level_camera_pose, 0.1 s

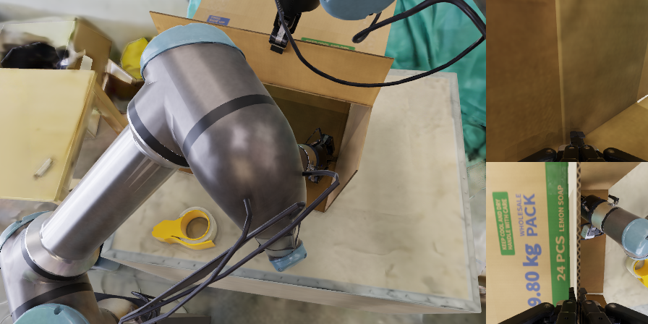R 23 477 433, -21 97 8, -35 0 -94, 4. L 168 866 387, 54 76 37, 30 -58 76, 1. Camera 889, -8 91 40, 100 8 0
R506619358479597508465500406004 L542717347554576537530442576001

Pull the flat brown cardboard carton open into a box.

R499618361477597508466500406000 L542717347554576537530442576000
